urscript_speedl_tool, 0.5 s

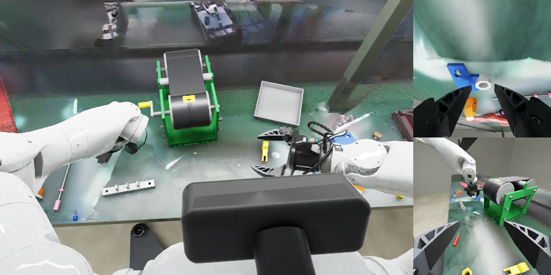R 147 699 357, -89 33 30, 32 1 95, 89. L -334 838 439, -49 86 14, -27 1 -96, 55. Camera 872, 0 87 50, 100 0 0

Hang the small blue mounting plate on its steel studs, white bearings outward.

speedl(in_tool([0.000, 0.000, 0.000, 0.00, 0.00, 0.00]), a=5) # right
rq_move(2) # right
speedl(in_tool([0.002, 0.001, 0.017, 0.00, 0.00, 0.00]), a=5) # left
rq_move(96) # left
